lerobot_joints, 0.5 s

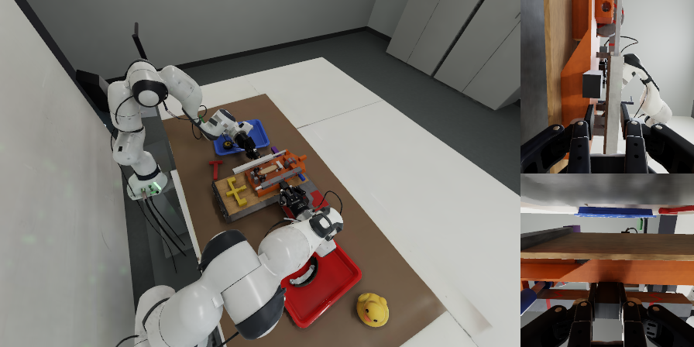R joints -9 35 19 -108 89 102 35, 587 -64 123, -2 100 1, -100 -2 -2, 25. L joints -21 17 15 -129 -102 93 54, 541 137 144, 15 -99 -2, 5 -1 100, 33. Camera 245 -528 951, 26 55 -79, 90 -43 0
{"right_j1.pos": -9.2, "right_j2.pos": 35.4, "right_j3.pos": 18.9, "right_j4.pos": -108.1, "right_j5.pos": 88.9, "right_j6.pos": 101.8, "right_j7.pos": 35.1, "right_grip.pos": 29, "left_j1.pos": -21.3, "left_j2.pos": 17.1, "left_j3.pos": 14.9, "left_j4.pos": -129.1, "left_j5.pos": -101.9, "left_j6.pos": 92.9, "left_j7.pos": 54.2, "left_grip.pos": 37}

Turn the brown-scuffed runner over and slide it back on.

{"right_j1.pos": -8.8, "right_j2.pos": 35.3, "right_j3.pos": 18.8, "right_j4.pos": -108.5, "right_j5.pos": 88.8, "right_j6.pos": 102.7, "right_j7.pos": 36.5, "right_grip.pos": 0, "left_j1.pos": -19.9, "left_j2.pos": 10.2, "left_j3.pos": 16.5, "left_j4.pos": -138.6, "left_j5.pos": -95.2, "left_j6.pos": 89.2, "left_j7.pos": 58.9, "left_grip.pos": 38}
